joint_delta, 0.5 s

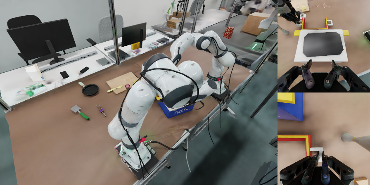R joints 55 46 12 -86 -15 133 -93, 315 118 41, 1 1 -100, 23 97 2, 12. L joints 11 -19 -113 -137 8 146 -93, -44 6 137, 38 -12 -92, -31 -95 0, 75. Camera -352 753 964, 55 -46 -70, -64 -77 0

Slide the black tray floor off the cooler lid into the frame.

R464457484516547421598488 L500500500500500500500501
